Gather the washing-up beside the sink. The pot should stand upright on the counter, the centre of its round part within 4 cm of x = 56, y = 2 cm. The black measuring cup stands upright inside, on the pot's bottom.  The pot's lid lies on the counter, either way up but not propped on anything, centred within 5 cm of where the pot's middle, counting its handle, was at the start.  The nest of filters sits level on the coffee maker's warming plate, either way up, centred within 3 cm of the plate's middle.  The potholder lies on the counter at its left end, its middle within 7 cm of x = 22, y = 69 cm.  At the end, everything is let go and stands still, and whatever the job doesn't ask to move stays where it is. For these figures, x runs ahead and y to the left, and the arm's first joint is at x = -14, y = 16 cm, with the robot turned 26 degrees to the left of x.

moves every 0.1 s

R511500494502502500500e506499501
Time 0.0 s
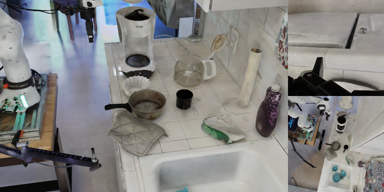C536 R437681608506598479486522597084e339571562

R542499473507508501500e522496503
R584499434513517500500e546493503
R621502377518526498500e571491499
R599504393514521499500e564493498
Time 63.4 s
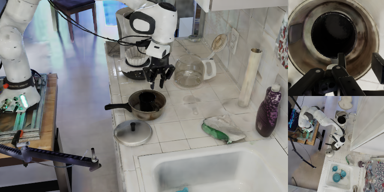C536 R517691522490599497593511535034e415592564

R515502500498509506500
R514503501498508505500
R514503502498508506500
R513503502498508505500
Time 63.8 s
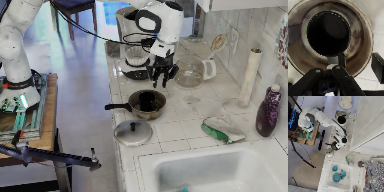C536 R520690522486599498594514530034e418596564

R511504502498507504500
R509505501497505503500
R506506501498504503500
R504506502498504503500
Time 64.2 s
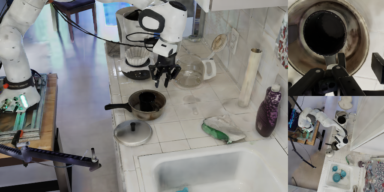C536 R521690522485599497595515528034e420598563

R503505502498504503500
R503505501498504502500
R503505501498503502500
R502504500
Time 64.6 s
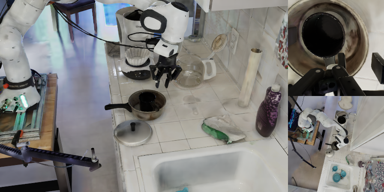C536 R522691523483599497595517525034e422600564

R501502499
hold
hold
R499498500
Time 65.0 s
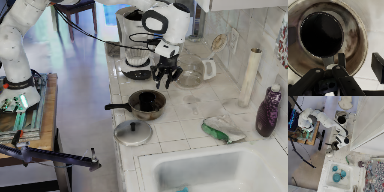C536 R522691522483598496595518524034e423601563

R499498500
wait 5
R502505499500503500500
R506510497500506500500
R511524494500511500500
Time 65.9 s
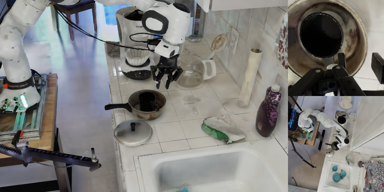C536 R523692522482598496596518521034e423602563

R517536492500515500500
R517535493501513500500
R514541494500509499500
R510542496500506499500
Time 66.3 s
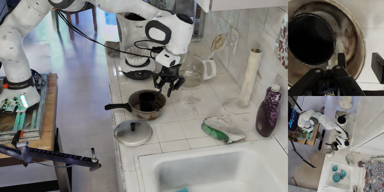C536 R524702520481598499598519511034e427607561

R508532499500504498500
R507527500500503498500
R506523500500502497500
R506516500501501497500
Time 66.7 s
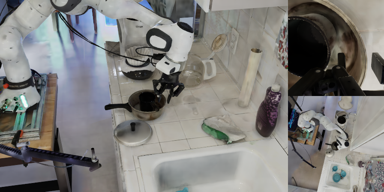C536 R524709520480598498598520509034e429611562

R506511500501501497500
R506508500501501497466
R506506500501501497466
R506506500501501497469
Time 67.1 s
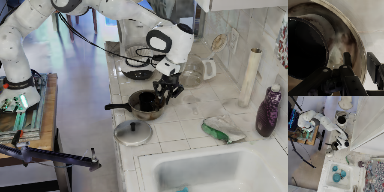C536 R524710520480598498598520509016e429611562

R506506500501501497479
R504505499501501497489
R503505499500501498495
R502505499500500498495
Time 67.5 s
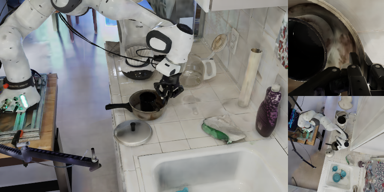C536 R525710520481598499598519508005e429611561

R501505500500500499495
R501505500
R501505500
R501505500
R501505500
R501498500
R501492500
R501483500
R501475500
R501471500
R499468500
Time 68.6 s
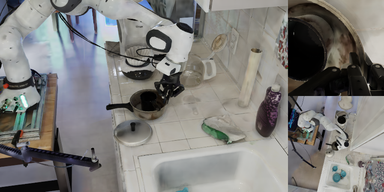C536 R527708520483599499598517508005e429611561

R498471500
R496475501
R494479501
R494482501
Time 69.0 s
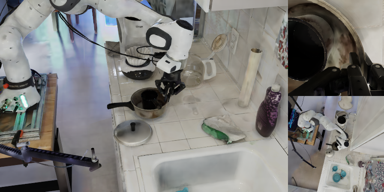C536 R527706519484599499598516508005e429610561

R493482501
R493482501
R493483502
R495487501
R496492501
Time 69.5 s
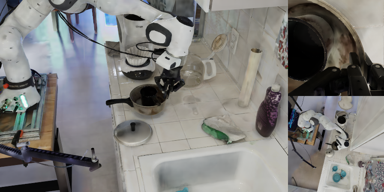C536 R526702520483599500598517507005e428608561

R497498500
R498502499
R499504498
R500504498
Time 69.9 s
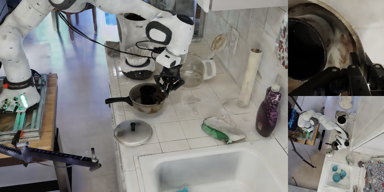C536 R526701520482598499598518508005e428608561

R500504498
R500504499
R500504499
R501503499
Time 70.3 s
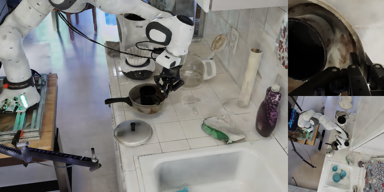C536 R525701520482598499598518508005e428608561

R502502499
R502501499
R502500499
R502499499
R502499500
R504499498500497499495
R505499496500493499495
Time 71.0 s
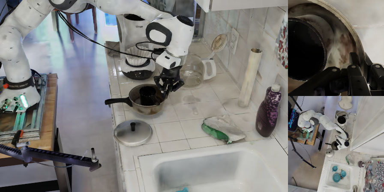C536 R525702520482598499598518508005e428608561

R507500493500486499495
R509500491500479499495
R511500489501474499495
R513501488501471500495
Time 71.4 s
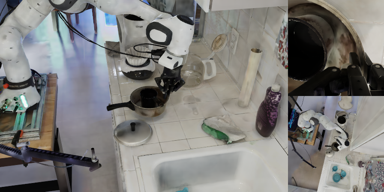C536 R527701518483598495595518525005e428609561

R514502487501470500495
R515502486501470500495
R515502486501470500495
R515502486501469500495
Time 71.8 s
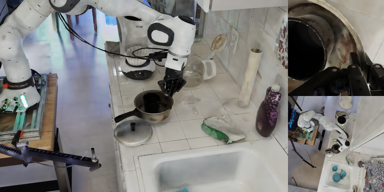C536 R529702515484598492587518546005e429610560

R516502486501469499495
R516501486501469499495
R515501487501469500495
R515501487500469500495
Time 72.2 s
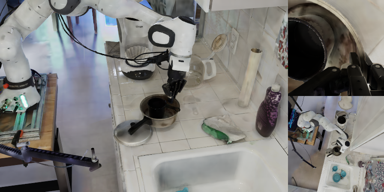C536 R532702511487598488571517569005e429611558

R516501486500469500495
R516502486500469499495
R516504486500470499495
R515506486500470499495
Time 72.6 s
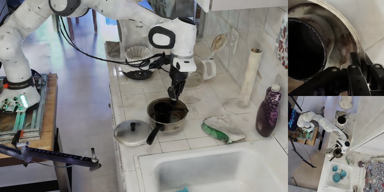C536 R535702507491598485546517587005e430612556

R513514488500474500495
R512521489500478500495
R510525492500485500495
R508527494500490499495
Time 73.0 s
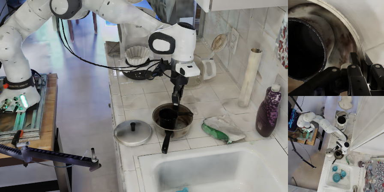C536 R537707505493598484531517594005e430613554

R507519496500493499495
R506510497500495499495
R505505499501496499495
R505505499501496499495
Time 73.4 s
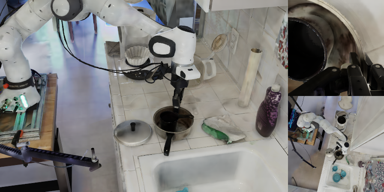C536 R538710505494598483529518594005e431615554

R505505499501496499495
R505505499501496499495
R504506499501496499525
R504505499501497499525
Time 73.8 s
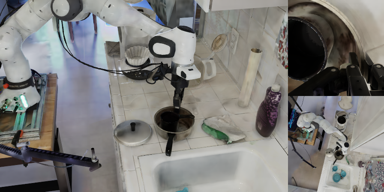C536 R538710504495598483526518595012e431615554

R502505500501499500523
R500504500501500501514
R500502501500501501505
hold
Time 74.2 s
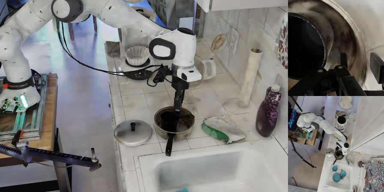C536 R539712504495599484525517595030e432616553

R499499502
R498498502
R497498502
R497499501
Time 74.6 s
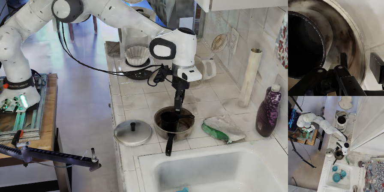C536 R539711504495599484525517595030e432616553

R497499501
hold
R499490502
R500481503
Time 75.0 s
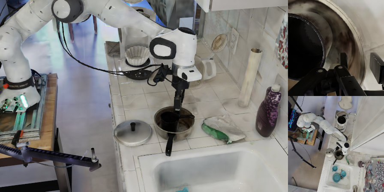C536 R539711504494599484525517595030e432616553

R498462504
R495447506501500499500
R480451499502500499500e477459500
R466462492503500499500
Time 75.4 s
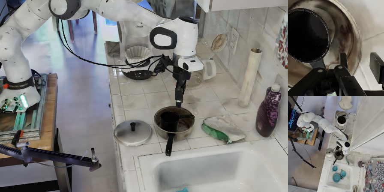C536 R539699504496599484526516595030e429611553

R453477487504500500500
R445489484505499500508
R444495483506498499508
R444496484505497498505
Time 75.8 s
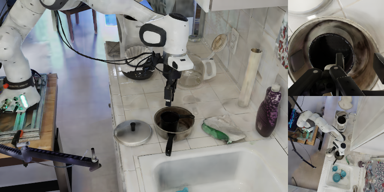C536 R527695498494599488529513595039e423601551

R443496485505496497500
R444495487505496497500
R444494488506496497500
R444494488506497496507
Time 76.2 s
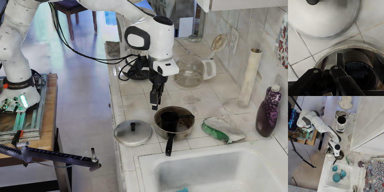C536 R514694492495600493529509595039e415592550

R447494488506497496507
R452495490505497496505
R464496496504497496500
R471497499503496496500
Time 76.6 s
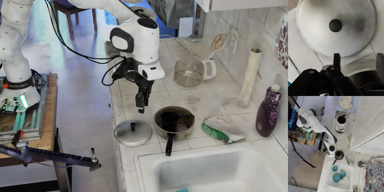C536 R502692487495600496529505596045e408587548

R475497500503496496500
R477498500502497496500
R479498498502497496500
R482498499502497496500
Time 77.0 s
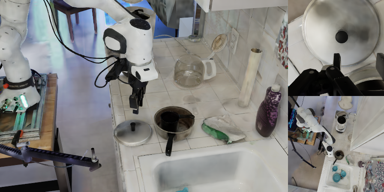C536 R496692485496600498528503596045e404584547

R486498500502497496500
R488498501502497496500
R488498501501497496500
R488498501501497496500
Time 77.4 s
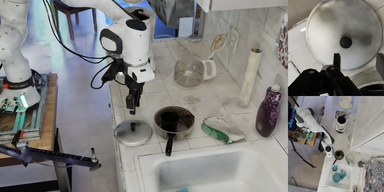C536 R494692484496600499528502596045e402583546

R487498500501498496500
R489498501501498496500
R491498502501497496500
R494499503501497496500
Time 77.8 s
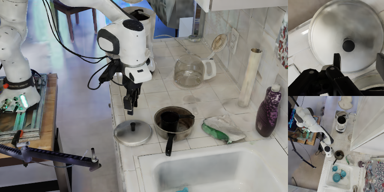C536 R492692483497600500528501596045e401582546

R495499503501497497500
R496499503501497497500
R496499503501497497500
R496499503501498497500
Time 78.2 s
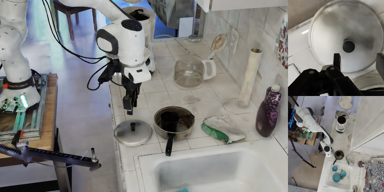C536 R491692483498600500527501596045e400581546

R497499503
R498499503
hold
hold
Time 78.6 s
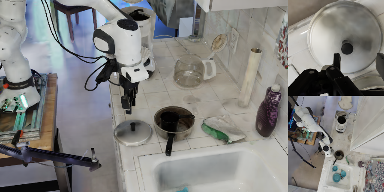C536 R490691484500600501526499597045e398580546

R502501500
R502501500
R502501499
R502501499
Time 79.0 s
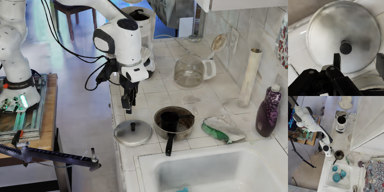C536 R490691485500600501526499597045e398580546

R502501498
R501501498
R501501498
R503509497
R504517497
R505531495
R506543494
R504537494
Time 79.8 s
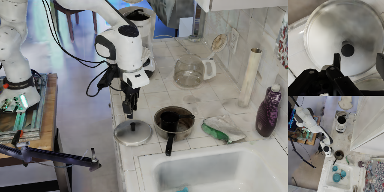C536 R491696484500600501527499596045e401582546

R503536495
R503534497
R502528498
R501525498
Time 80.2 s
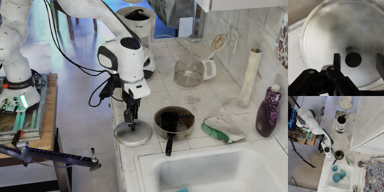C536 R492708483500600501527499596045e407586545

R500516498
R500509499
R500503499500499500460
R501501500500499500460
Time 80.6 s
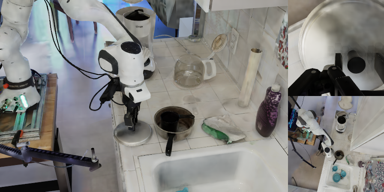C536 R492711483499600501527499596042e408587544

R500500500500499500460
R500500500500500500468
R500500500500500500477
R500500500500500500478
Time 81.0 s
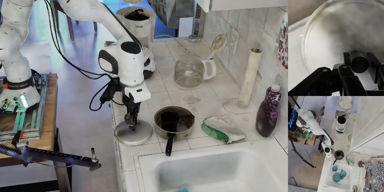C536 R492711483499600501526499597022e408587544

R500500500500500500478
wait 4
R500493500
R500485500
R500470500
R500455500
R497448501
R495446501
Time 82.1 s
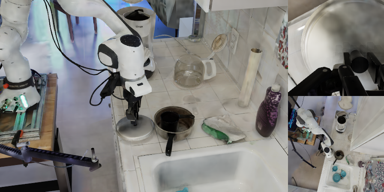C536 R494702482502600501525498597022e405585545

R493455502
R493465503499501503490
R492478503499502503490
R493487502498502504490
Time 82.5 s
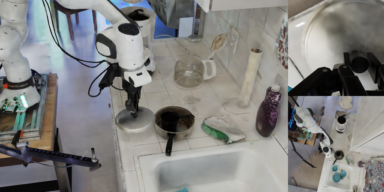C536 R494693482503600502524497597022e401582545

R493492501498502504490
R493493501498502504490
R493493501498503504490
R493493501499503504490
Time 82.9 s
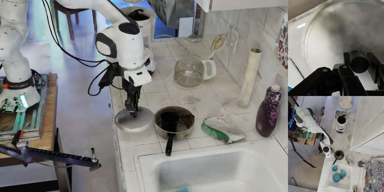C536 R493693482501600501525498597022e401582545

R495493501499502503490
R497494501
R498496500
R499498500
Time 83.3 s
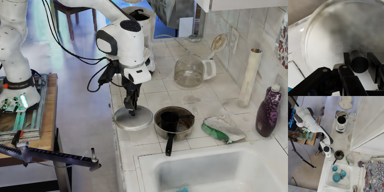C536 R492691483499600501526500597022e400581546

hold
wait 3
R501501509
R502501518
R504501532
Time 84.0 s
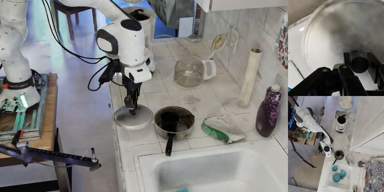C536 R493691485499600500526500597022e400581546

R504501544
R502500544
R501500546
R501500546
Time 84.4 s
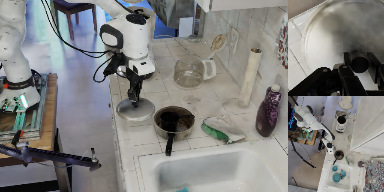C536 R495691497497600501526500597022e398580550

R501500545
R502502547
R503505548500500497490
R503506546500500497490
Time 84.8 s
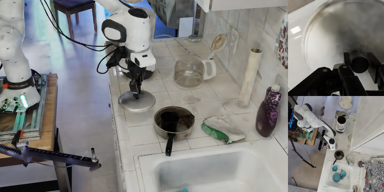C536 R496692511497600501526500597022e396578552

R502520535500500497490
R501532525
R500535514
R500540506
